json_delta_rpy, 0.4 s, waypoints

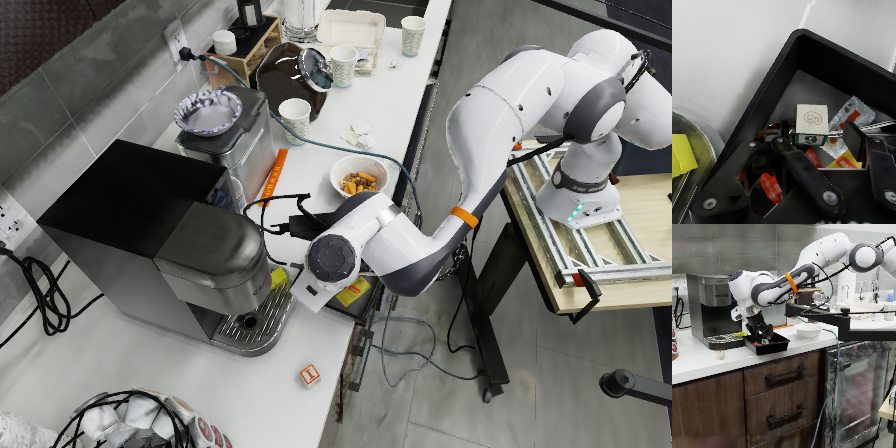R 654 240 35, -4 -48 -88, -100 1 4, 56. Camera 684 716 833, -4 -60 -80, -100 7 0

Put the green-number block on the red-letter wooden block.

{"arm": {"position": {"x": 2.6, "y": -5.4, "z": -6.2}, "rotation": {"roll": -0.8, "pitch": -1.9, "yaw": 0.5}}}
